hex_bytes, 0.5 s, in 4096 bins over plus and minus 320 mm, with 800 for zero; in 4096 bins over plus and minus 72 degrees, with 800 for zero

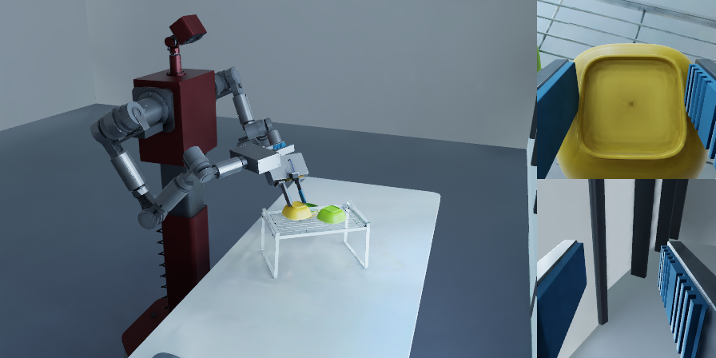R 54 494 1646, 78 -9 62, -62 2 78, 35. L 97 709 1723, 32 75 -58, -88 0 -48, 48. Camera 939, 0 34 94, 100 0 0

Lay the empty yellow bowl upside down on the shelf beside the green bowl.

8008008008008008008587B57FE8557FF8077F7F2F
